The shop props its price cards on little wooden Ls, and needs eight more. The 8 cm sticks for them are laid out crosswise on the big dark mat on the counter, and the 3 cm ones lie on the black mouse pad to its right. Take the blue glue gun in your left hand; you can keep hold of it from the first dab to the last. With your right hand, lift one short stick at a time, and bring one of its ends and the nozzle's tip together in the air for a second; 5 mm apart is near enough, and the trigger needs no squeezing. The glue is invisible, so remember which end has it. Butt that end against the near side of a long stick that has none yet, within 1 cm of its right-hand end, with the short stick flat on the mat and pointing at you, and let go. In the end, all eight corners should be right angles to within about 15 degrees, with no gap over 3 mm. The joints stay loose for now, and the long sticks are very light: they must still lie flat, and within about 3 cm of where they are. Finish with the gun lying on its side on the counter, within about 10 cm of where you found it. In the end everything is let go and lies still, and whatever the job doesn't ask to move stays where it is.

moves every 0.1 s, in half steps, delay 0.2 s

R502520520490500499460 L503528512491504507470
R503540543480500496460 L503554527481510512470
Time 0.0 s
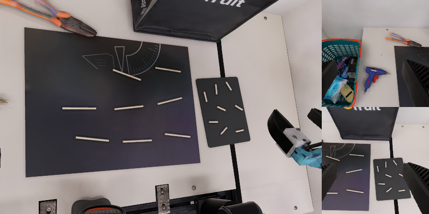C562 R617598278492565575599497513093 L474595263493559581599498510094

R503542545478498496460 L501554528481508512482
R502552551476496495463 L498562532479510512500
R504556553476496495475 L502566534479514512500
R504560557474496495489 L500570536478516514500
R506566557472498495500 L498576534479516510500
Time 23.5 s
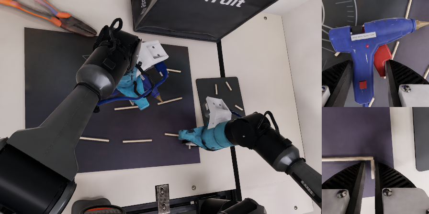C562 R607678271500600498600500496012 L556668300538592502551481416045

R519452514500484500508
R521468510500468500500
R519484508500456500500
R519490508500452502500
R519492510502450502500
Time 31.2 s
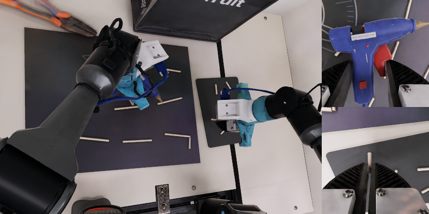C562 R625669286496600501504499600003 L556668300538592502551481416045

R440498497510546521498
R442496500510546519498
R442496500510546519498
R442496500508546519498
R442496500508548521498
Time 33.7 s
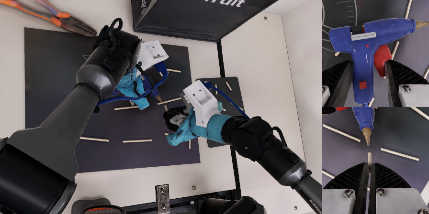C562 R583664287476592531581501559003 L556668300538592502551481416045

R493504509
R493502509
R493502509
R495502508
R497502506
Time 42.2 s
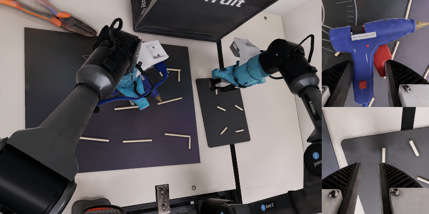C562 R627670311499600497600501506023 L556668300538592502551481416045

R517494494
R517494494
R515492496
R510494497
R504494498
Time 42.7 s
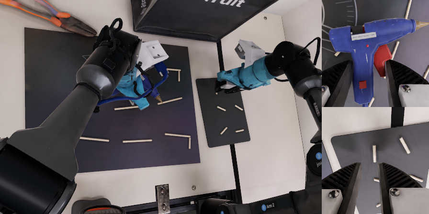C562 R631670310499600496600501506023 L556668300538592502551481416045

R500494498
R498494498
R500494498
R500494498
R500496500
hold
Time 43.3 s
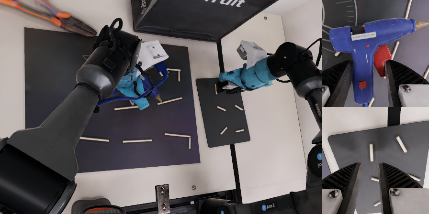C562 R632669310499600497600501506023 L556668300538592502551481416045

hold
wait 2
R500522502
R502544504500498500500
R501554508
R501558510
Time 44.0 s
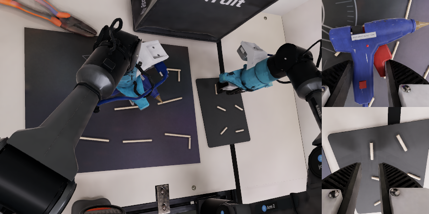C562 R632671309499600497600501507023 L556668300538592502551481416045

R501548508
R501538506
R502526504
R502518502
R500514502500500500477
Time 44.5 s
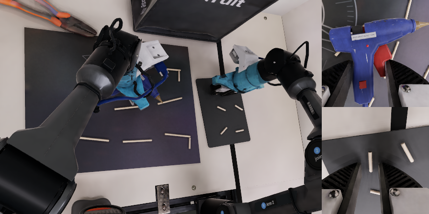C562 R632678310499600498600501507023 L556668300538592502551481416045

R500514502498500500477
R500514500498500500489
R500514498
R500514498
R500512500
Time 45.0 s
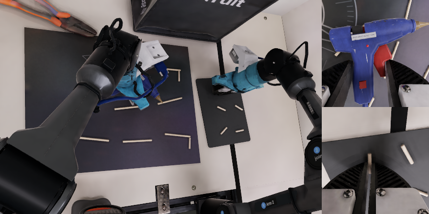C562 R632678311499600498600501507003 L556668300538592502551481416045

R500478500
R500444500
R500448498
R500458498
R500470500
R500474502
R502474504
R502478504
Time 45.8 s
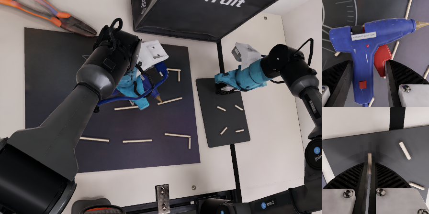C562 R632674310499600496600501508003 L556668300538592502551481416045

R502486502
R500494500
hold
hold
hold
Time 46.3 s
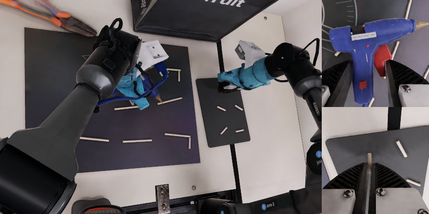C562 R632671311499600498600501508003 L556668300538592502551481416045

R475498485506492503498
R449494470511486505498
R451496472509486505498
R439498473515480508498
R429498470521474510498
R439498473519478508498
R433496472521474510498
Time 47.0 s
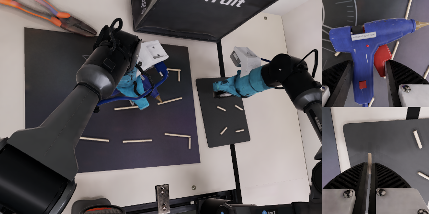C562 R624669304497600504598502518003 L556668300538592502551481416045

R427496470523472511498
R436498475519476510498
R433496472519476510498
R427494468523474511498
R439496473519478508498
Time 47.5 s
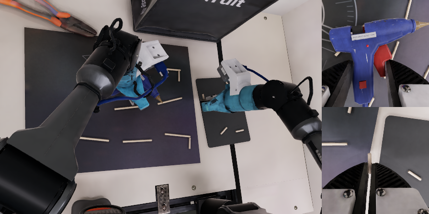C562 R612668297490598516593503536003 L556668300538592502551481416045

R433496470519476510498
R427494468521474510498
R441496473519478510498
R436496475517482508498
R436496477513486508498
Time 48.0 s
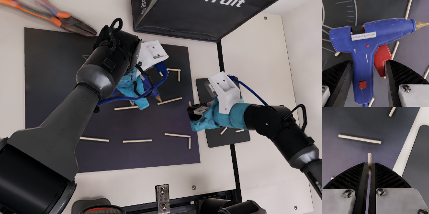C562 R599666290481595526585502553003 L556668300538592502551481416045

R436494477511488507498
R456496483508492505498
R464500494506496503498
R468502502
R469502507
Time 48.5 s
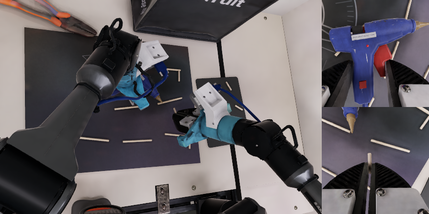C562 R589664286476592530580502559003 L556668300538592502551481416045

R471502507
R473502509
R477504510
R479504512
R480504516
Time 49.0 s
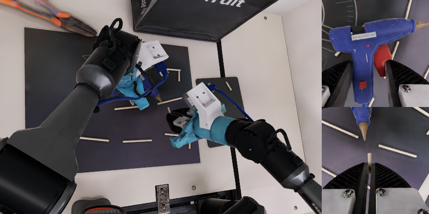C562 R585664286476592531580501559003 L556668300538592502551481416045

R480504516
R484506514
R487506511
R491506507
R491504507
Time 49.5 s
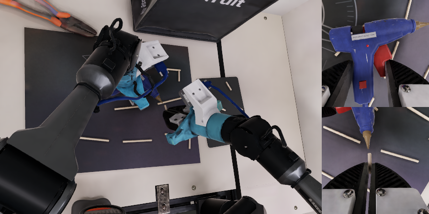C562 R583664287476592531581501559003 L556668300538592502551481416045

R491504507
R491504505
R493504505
R498502504
hold
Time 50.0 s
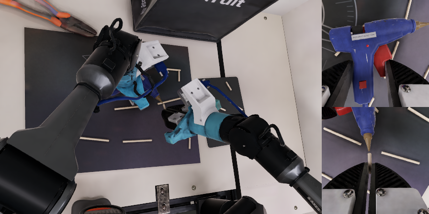C562 R582664288476592532581501559003 L556668300538592502551481416045

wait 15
R519502492496504498498
R540502486492506495498
R559506492483514490498
R569508498473520485498
R568508507466524484498
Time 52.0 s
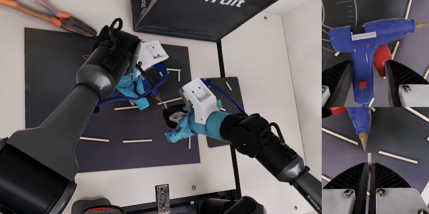C562 R586665288479593530582501557003 L556668300538592502551481416045

R567512515462526482498
R567516515462526482498
R567520513462526480498
R550516504473520485498
R537524496479516488498
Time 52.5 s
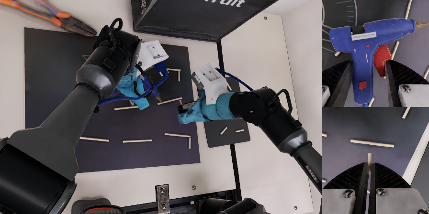C562 R597667293492599511591503542003 L556668300538592502551481416045

R527532491483512490498
R525534493485510492498
R523532492487510492498
R519520494491508495498
R512514497494504495498
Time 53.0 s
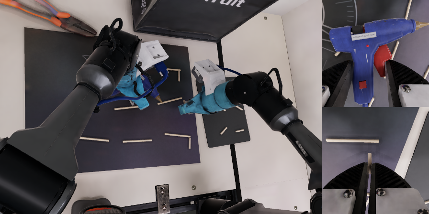C562 R602673293498600500594502535003 L556668300538592502551481416045

R508514501
R506516503
R506516505
R503516506
R506512505
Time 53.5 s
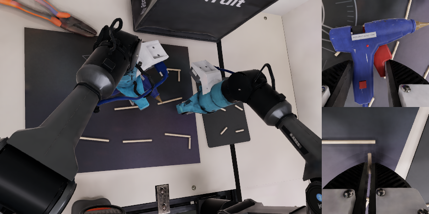C562 R603676293499600498594502534003 L556668300538593502551481416045

R506508501
R506504499
R506502499
R506502497
R506502497
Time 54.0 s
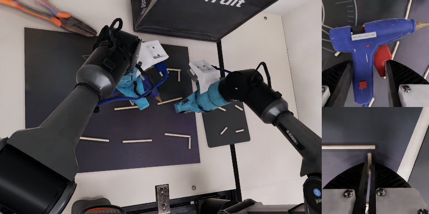C562 R602677294499600498594502534003 L556668300538593502551481416045

R506502497
R504500496
R502500496
R502502496
hold
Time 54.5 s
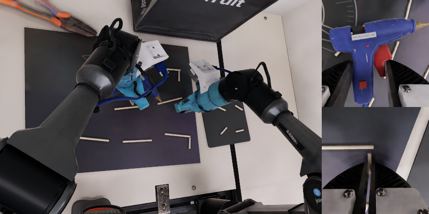C562 R603677294500600498594501533003 L556668300538593502551481416045

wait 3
R500502500
R498502504
R497502508
R495500511
R495498511
R495498509
R497498508
R497498508
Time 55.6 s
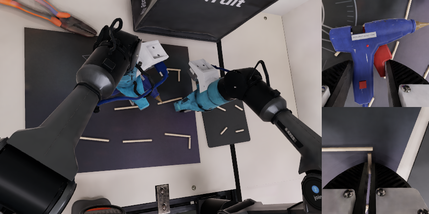C562 R603678295500600498594501533003 L556668300538593502551481416045

R497500506
R498498504
hold
hold
hold
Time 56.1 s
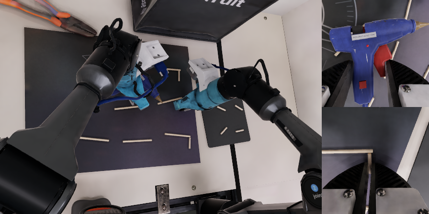C562 R603678296500600498594501533003 L556668300538593502551481416045

R498500500500500500514
R500500500500500500510
R500500500500500500506
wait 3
R508474501500500500512 L476500497
R516450502500500500512 L450500494
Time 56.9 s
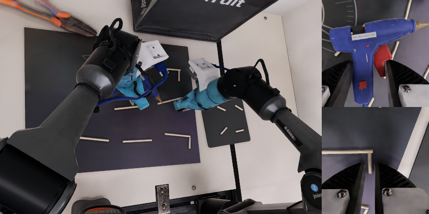C562 R603678296500600498594501533012 L556668300538593502551481416045

R532452502500486500508 L428500492
R546462501500470500500 L414496496
R552480500500456500500 L412496498
R552486500500452500500 L414496498
R550488502502450502500 L416496497
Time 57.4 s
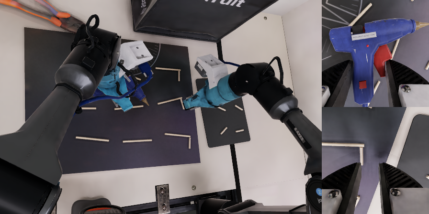C562 R608672297500600497590501543023 L544668298537593501551481416045

R550488500502450502500 L416496495
R550490500500450500500 L422496493
R549490497500450500500 L428498492
R547490497500450500500 L454498493
R549490497500450500500 L479498494
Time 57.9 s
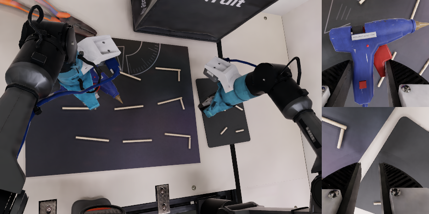C562 R618671298500600497571502571023 L527667297538593502551481416045

R550490500500450500500 L493498493
R550488502502450500500 L499498492
R550488502502450502500 L499498492
R544488501502454502500 L499498492
R532490500500466500500 L498498496
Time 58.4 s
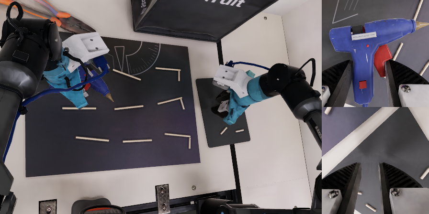C562 R628670298500600498543502590023 L525667297538592503551482416045

R526492499500480500500
R522494498500490500500
R523496496
R521496496
R521498496
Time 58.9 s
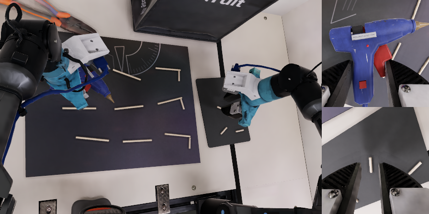C562 R634669299500600499529501596023 L525667297539592503551481416045

R519498496
R517498496
R511500495
R507500495
R503500494
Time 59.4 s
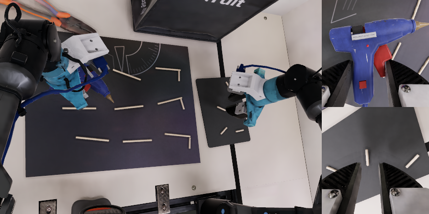C562 R637669299500600499529501596023 L525667297539592503551481416045

R503502494
R500500496
R500500496
R500500496
hold
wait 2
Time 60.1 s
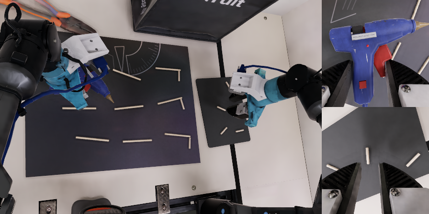C562 R638669299500600498528502596023 L525667297539592503551481416045

R500522496
R501544492
R501556492
R501556494
R502542498
R502532500
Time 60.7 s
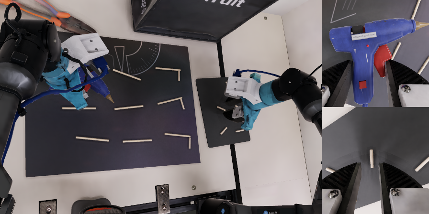C562 R638675296500600496528504596023 L525667297539592503551481416045

R502518500
R500510502
R500510498500500500476
R500510498500500500476
R498512496500500502488
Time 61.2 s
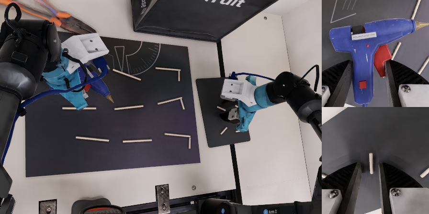C562 R638678297500600498528502596012 L525667297539592503551481416045

R498510496
R498510496
R498510496
R498478496
R500444496
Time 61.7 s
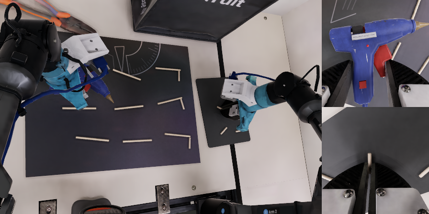C562 R638678297500600498527502596003 L525667297539592503551481416045

R500448496
R500458502
R498474504
R498482504
R500482504
R499482506
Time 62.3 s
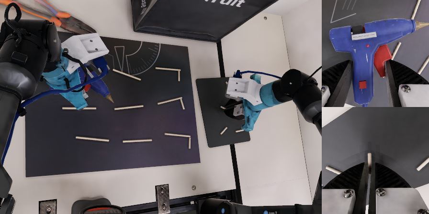C562 R638674296499600496528504596003 L525667297539592503551481416045

R499486506
R500492504
R498496502
hold
hold
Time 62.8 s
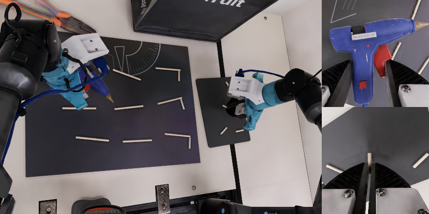C562 R638672297500600498528502596003 L525667297539592503551481416045

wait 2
R468498494502506502498
R439496487503512506498
R429496484505514507498
R422498481505518511498
R417498483507522511498
R413498484509524513498
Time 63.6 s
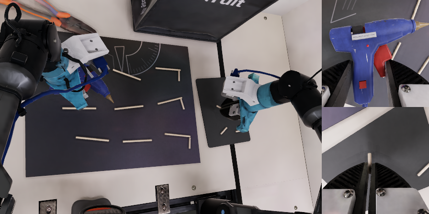C562 R628670294497600499532502595003 L525667297539592503551481416045

R435500489509520509498
R435500489509520509498
R427500488509522511498
R417498487509524513498
R435500489507520511498
